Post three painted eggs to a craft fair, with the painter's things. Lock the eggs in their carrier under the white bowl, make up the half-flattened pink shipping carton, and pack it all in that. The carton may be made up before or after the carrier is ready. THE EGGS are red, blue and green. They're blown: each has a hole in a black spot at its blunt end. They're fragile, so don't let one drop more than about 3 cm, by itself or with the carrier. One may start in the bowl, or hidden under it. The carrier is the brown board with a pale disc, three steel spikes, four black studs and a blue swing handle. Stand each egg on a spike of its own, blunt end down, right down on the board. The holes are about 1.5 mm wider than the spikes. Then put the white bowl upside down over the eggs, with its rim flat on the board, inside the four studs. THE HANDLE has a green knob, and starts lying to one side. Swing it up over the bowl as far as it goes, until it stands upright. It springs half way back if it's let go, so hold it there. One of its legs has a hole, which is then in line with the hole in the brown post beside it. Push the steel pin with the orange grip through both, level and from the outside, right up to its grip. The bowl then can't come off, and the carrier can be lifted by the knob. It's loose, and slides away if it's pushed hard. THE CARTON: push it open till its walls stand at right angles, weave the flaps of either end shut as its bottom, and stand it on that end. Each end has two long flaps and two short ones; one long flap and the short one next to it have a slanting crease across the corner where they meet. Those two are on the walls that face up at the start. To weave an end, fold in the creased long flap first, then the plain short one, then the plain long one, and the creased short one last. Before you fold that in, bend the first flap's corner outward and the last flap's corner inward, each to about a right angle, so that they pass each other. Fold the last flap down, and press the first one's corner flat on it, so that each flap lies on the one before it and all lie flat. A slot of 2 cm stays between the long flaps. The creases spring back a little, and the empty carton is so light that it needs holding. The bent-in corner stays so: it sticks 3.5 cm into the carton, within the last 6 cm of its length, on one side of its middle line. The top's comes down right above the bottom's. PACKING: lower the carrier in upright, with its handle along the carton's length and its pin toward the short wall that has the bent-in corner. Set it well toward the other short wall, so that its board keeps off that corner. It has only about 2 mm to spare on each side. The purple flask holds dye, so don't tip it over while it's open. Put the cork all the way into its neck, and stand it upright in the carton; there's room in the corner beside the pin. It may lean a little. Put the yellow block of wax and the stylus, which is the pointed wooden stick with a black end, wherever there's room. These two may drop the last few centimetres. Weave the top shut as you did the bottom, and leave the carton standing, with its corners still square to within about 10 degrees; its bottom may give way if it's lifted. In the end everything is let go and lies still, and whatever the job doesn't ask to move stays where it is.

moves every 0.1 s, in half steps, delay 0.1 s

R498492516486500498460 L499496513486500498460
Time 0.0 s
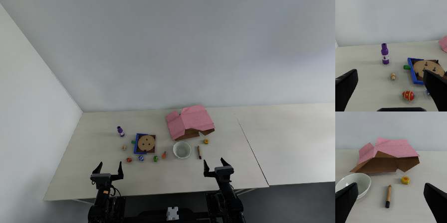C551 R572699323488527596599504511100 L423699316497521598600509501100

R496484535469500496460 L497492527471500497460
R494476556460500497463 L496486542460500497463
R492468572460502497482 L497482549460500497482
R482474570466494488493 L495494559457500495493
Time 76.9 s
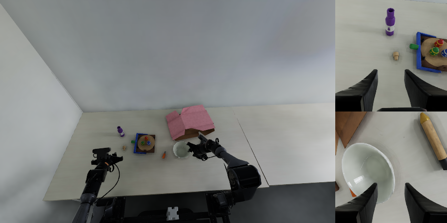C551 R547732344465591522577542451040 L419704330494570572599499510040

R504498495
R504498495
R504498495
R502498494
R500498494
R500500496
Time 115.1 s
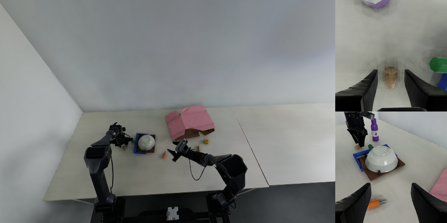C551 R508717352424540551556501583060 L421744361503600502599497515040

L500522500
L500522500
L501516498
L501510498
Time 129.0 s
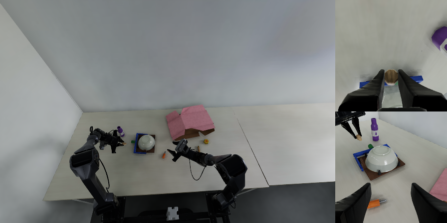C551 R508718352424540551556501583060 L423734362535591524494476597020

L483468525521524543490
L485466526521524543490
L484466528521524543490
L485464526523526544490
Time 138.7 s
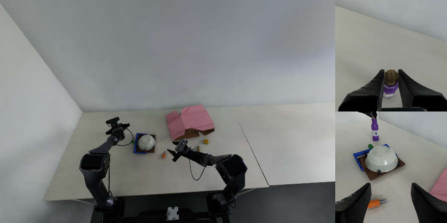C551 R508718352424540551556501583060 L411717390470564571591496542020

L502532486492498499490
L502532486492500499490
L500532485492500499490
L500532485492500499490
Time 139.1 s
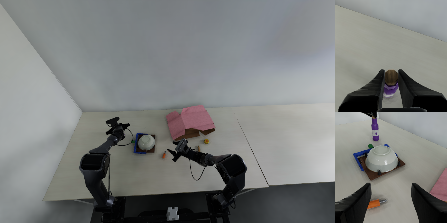C551 R508718352424540551556501583060 L411717390470564571591496542020

L502532486492498499490
L502532486492498499490
L500532485490498498490
L502532486490498498490
L500500500500500500490
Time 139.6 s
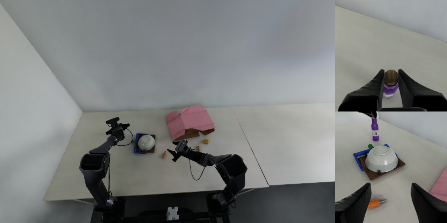C551 R508718352424540551556501583060 L411717390470564571591496541020

hold
hold
L501504498
R494506508507496488474 L501504498497500501517
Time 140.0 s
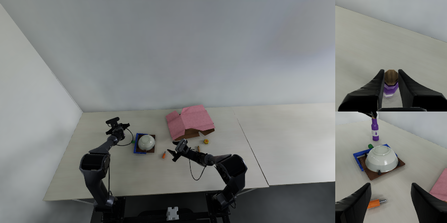C551 R508718352424540551556501583060 L411717390470564571591496542020

R491514516517492475474 L501504498497500501517
R490514520522490468487 L505476489498500499514
R491512522522490468500 L508446480
R493508523520492472500 L514420471
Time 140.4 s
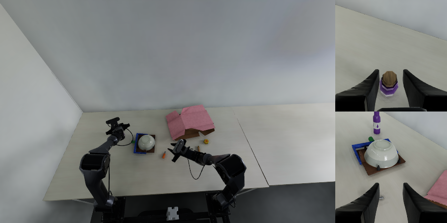C551 R507720352426546550551489585035 L411716389471565570591497541036

R496504520515496480500 L511432479
R493506521516494476500 L514466476496496483500
R492508525519492469500 L521496470491494468500
R489510526524488462500 L525516467490492457500
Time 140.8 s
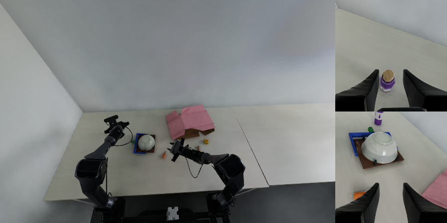C551 R506723354431552550544475586035 L413708386473566570590493542036

R489510526523486460500 L523524471492490451500
R489510521524484458500 L525530476493492449500
R489510521522484457500 L528534475493494449500
R489512517519482458500 L530534474491494449500
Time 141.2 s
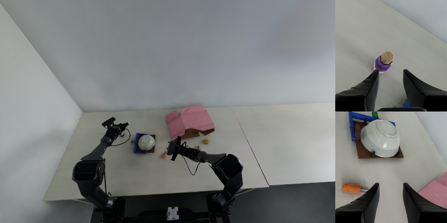C551 R504725357439560551528456585035 L417713381487576564583473549036

R488512514518480457500 L530534475491494449500
R489510511517480459500 L530532475492492451500
R488510508515478459500 L530538474490494450500
R489510506515476459500 L532546470488494450500
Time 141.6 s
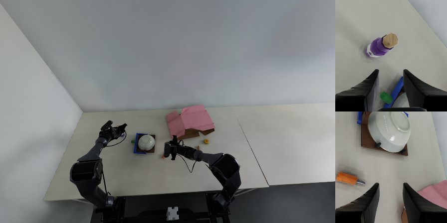C551 R502729358449570550502443582035 L421719377508580560568452555036

R487510505513478458500 L532548470486494449500
R490508504512478462500 L532546470487494447500
R492506503510480465500 L533542473489494448500
R493504501510478465500 L533540473489494448500
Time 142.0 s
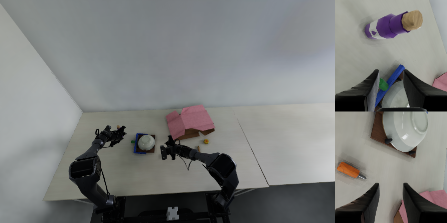C551 R501731357459577549479440578035 L426726372527579556550439562036

R491504501512476462500 L535538473489494448500
R490504498511474459500 L535538473489494448500
R491506496509474458500 L536538471490494446500
R492506492506474459500 L535536473492494447500
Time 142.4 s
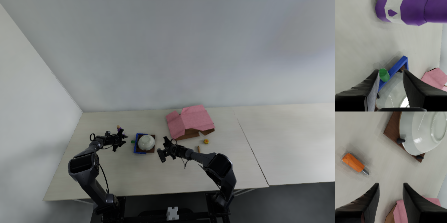C551 R500733356469582548455443569035 L430733368544573553529433568036

R493506491504474458500 L533534473492494447500
R495504487502472460500 L527518483496496462500
R493504484502472460500 L519504491498498478500
R494506478499470461500 L514494497502500490500
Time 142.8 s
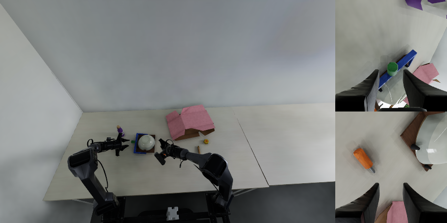C551 R499735354480587545435454560035 L432737365556565552513432572036

R495506476497470460500 L512494496502502494500
R494506474495470461500 L512494496502502494500
R495506470493470460500 L512494496502502494500
R496506468491470464500 L512494496502502494500
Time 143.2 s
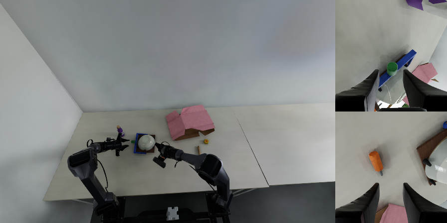C551 R498737349493591541415473546035 L432737365556564552512431572036

R497504471491474468500 L512494496500502494500
R499502476494478474500 L512496496500502494500
R500502478494484478500 L512496496500500494500
R499500480494486482500 L512496498502500494500
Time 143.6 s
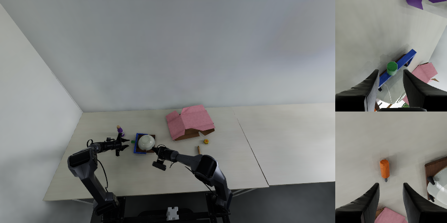C551 R497738344502593537406489533035 L432737365556564552512431572036

R499500482493486484500 L512496498
R497498481493486484500 L512496498
R498498484493488486500 L510496496
R498498488495492491500 L510496496
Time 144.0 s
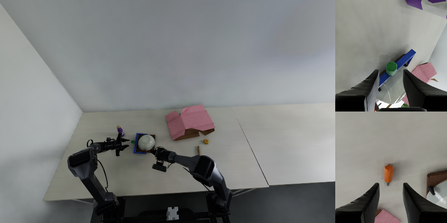C551 R497739342506594535404496527035 L433737365556564553511431571036

R500498494498498495500 L510496498
R501496498 L510496498
R500496500 L509496499
R500494500 L508496497
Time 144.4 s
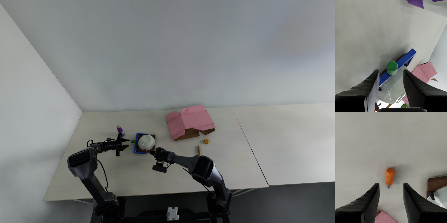C551 R497739341508594533403499524035 L433737365556564553511431571036

R499494502 L508496497
R499494502 L507496499
R499494502 L507496499
R500496500 L507496499
R500496500 L507496499
L507496499
L507496499
L505498498
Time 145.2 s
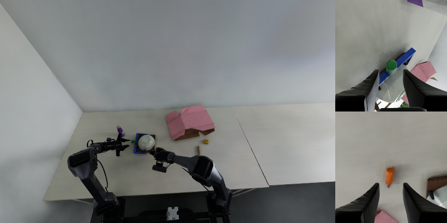C551 R497739341508594533403500524035 L433737365557563553511430571036

hold
hold
hold
hold
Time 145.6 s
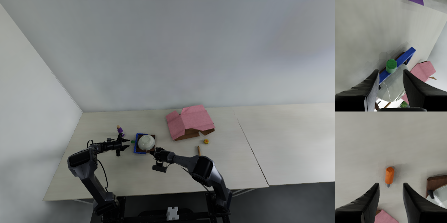C551 R497739341508594533403500525035 L434737365558563553510430571036

hold
R502520505505508498500 L510508508500502500495
R505540509512516496500 L517516516500502500495
R505536509512514498500 L517516516
R504536512509508499500 L514516519
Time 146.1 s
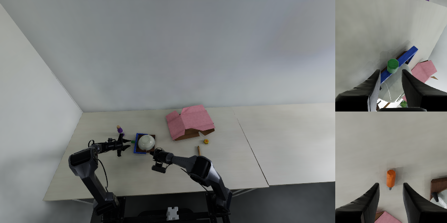C551 R498742341512593535405501530035 L436738365559562552510431572032

R504534512 L509514521
R505536513 L506514522
R505532513 L505514519
R506522511 L505512519
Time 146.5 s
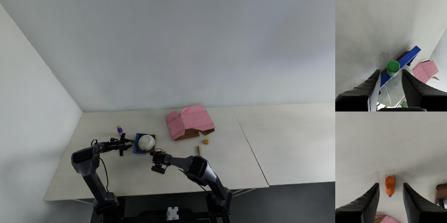C551 R498747343513592538405501532035 L439741367560562551510431572032

R508512508 L503512519
R507506505 L505512519
R507506505 L506512518
R507506505 L506514518
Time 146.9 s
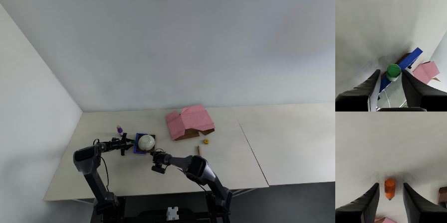C551 R498748343513592538405501532035 L440742368559562551510431572032

R507506505 L500510515
R507506503 L497506512
R507506503 L495502511
R506504502 L496502509
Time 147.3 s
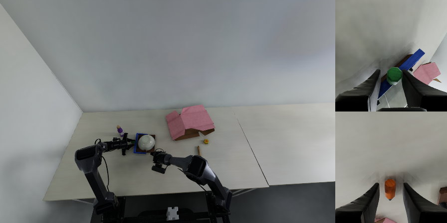C551 R499749343513592538405501532035 L441744369559562551510431572032

R504502502 L494502508
R504502502 L494502508
L494502508
L494502508
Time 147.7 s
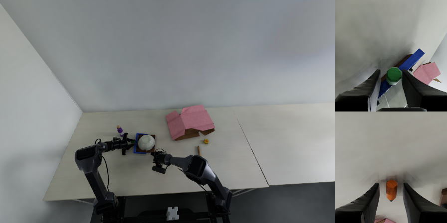C551 R499749343513592538405501532035 L441744369559562552510431571032

L494502508
L494502508
L495502507
hold
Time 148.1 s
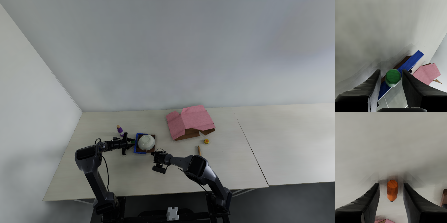C551 R499749343513592538405501532035 L441744370558562552511431571032

hold
hold
R499498502502502501495 L501500498501500498495
R499498502502502501495 L501500498501500498495
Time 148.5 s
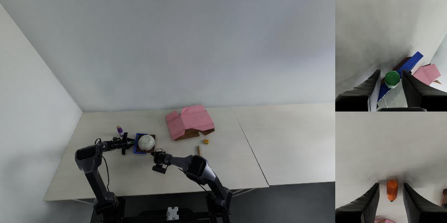C551 R499749343513592538405501532034 L441744370558562552511431571031

R498498499500502500495 L500498500501500498495
R498500499500500500495 L501498498501500498495
R498500499500500500495 L501498498499500497495
R496500498500500500495 L501498498499500497495
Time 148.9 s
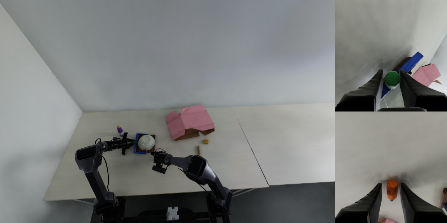C551 R499749344513591538405500533026 L441744371558562552511430571023

R498500499500500500495 L501498498499500497495
R498500499500500500495 L501500498499500497495
R496500498500500500495 L502500496499500497495
R498500499500500500495 L502500496499500497495
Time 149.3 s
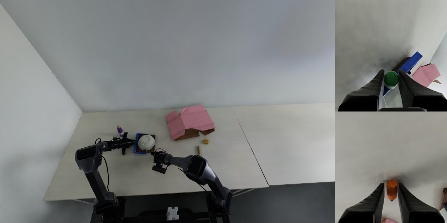C551 R499749344513591538405500533019 L440744371558562552511430571020

R496500498500500500495 L502500496499500497508
R496500498500498500495
R496500498500500500495
R496500498500500500495
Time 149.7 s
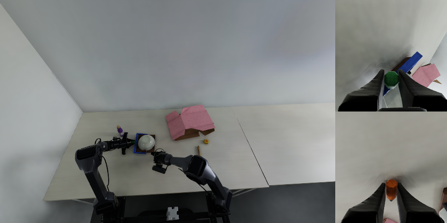C551 R499749344513591538405500533016 L440744371558562552511430571020

R498500499500500500508
hold
R496500498
hold
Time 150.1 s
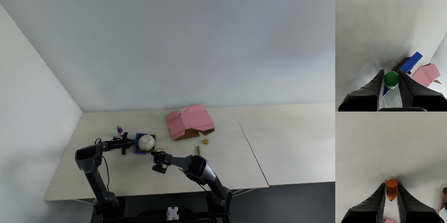C551 R499749344513591538406500533016 L440744371558562552511430571020

hold
hold
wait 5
R481468494500498504500 L505480498499508513500
R465438490501496507500 L511462500496516526500
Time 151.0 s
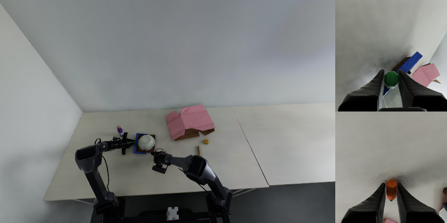C551 R499749344513591538406500533016 L441744371559562552511430571020

R440442482503494514500 L514452502497520533500
R426458474504494517500 L518450503497522538500
R429480473504494517500 L518458503500520532500
R425490471504496517500 L519460506501518533500
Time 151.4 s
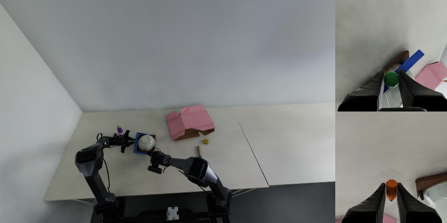C551 R489741341505591541405492529016 L442738370553572545526436573021

R419496471503496519500 L521460507501518535500
R422498474503496519500 L523462507501516533500
R417498475505494519500 L525462508503516534500
R415496476505492519500 L527464507503516534500
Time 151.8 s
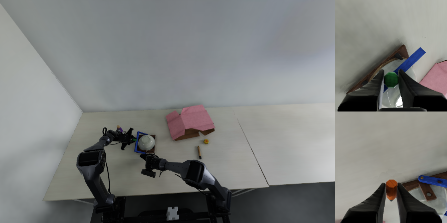C551 R477740337496590542405483527016 L444734370543581539540444572021

R420494478505494519500 L527466509504516532500
R419494477505494519500 L529466508506516533500
R417494476504494521500 L531466509505516535500
R420494478505494519500 L531468509506514533500
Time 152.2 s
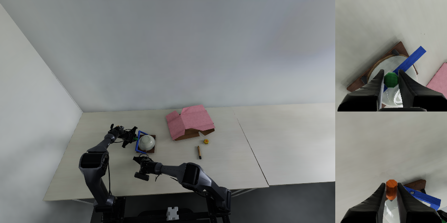C551 R465740333486588544407473523016 L447731370531588535553453570021

R446496484504494512500 L536468506506514537500
R473496493501496507500 L539468505507516542500
R489498500 L545468506508516544500
R494498504 L546470504509516547500
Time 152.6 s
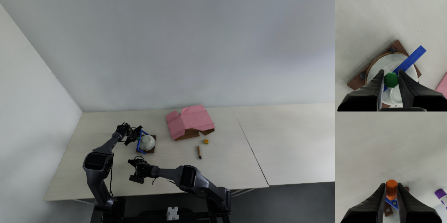C551 R457740329479587545408467520016 L451727370515593534565465567021

R494498504 L546474504511516546500
R496498505 L543478505511514546500
R496498505 L542482504512516544500
R496498505 L539486505514516540500
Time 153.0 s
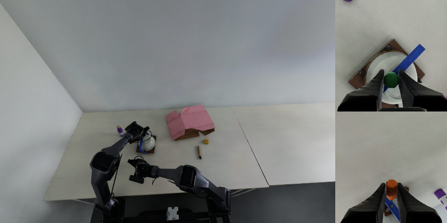C551 R456740329479587545408467520016 L456724370493593537576481563021

R496498505 L533488505511514531500
R496498505 L528492505510512524500
R496498505 L526494504507512520500
R497498503 L528494505507512520500
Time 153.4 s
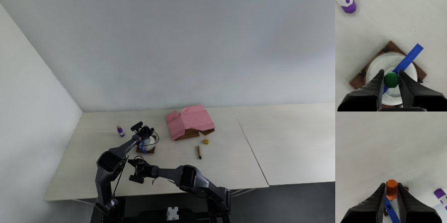C551 R456739330478587545408466520016 L460723370478588542580492559021

L529496503507510520500
L529496503508512518500
L524496504505510513500
L520498504503510508500
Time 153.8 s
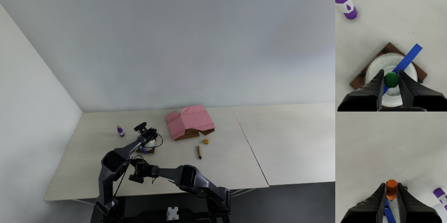C551 R456739330478586545408466520016 L462723370471584545582498557021

L518498503502508505500
L516498504501508503500
L516498504502508501500
L514498504502508501500
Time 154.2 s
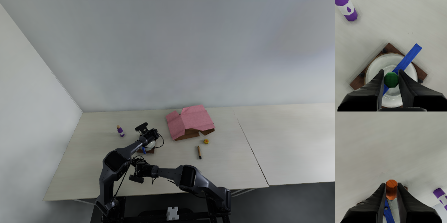C551 R456739330478586545408466520016 L462723370470584545582499557021

L514498504500508500500
L514498504500508500500
L514498504502508501500
L514498504502508501500
L514498504500508500500
L514498504500508500500
L514498504502508501500
L514498504502508501500
L514498504500508500500
L514498504500508500500
L514498504502508501500
L514498504502508501500
L514498504500508500500
L514498504500508500500
L514498504502508501500
L514498504502508501500
L514498504500508500500
L514498504500508500500
L514498504502508501500
L514498504502508501500
R510504508502494501490 L514498504500508500500
R519506517503488499490 L514498504500508500500
R520506515501490498490 L514498504502508501500
